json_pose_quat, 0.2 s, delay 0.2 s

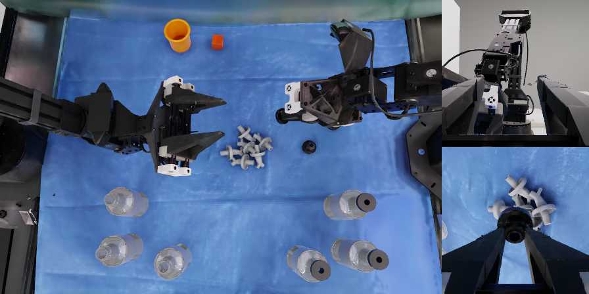R 55 -102 131, 11 59 -80, 4 -80 -59, 13. L 6 28 252, 0 -85 53, -100 1 1, 42. Camera -142 5 680, 24 4 -97, 1 -100 -4
{"right": {"position": [0.055, -0.102, 0.131], "rotation": [0.313, -0.948, -0.002, -0.058], "gripper": 0.013}, "left": {"position": [0.006, 0.028, 0.252], "rotation": [0.622, 0.344, -0.342, 0.614], "gripper": 0.042}}

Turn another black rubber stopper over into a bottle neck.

{"right": {"position": [0.038, -0.076, 0.175], "rotation": [0.472, -0.880, -0.003, -0.058], "gripper": 0.000}, "left": {"rotation": [0.622, 0.344, -0.342, 0.615], "gripper": 0.043}}
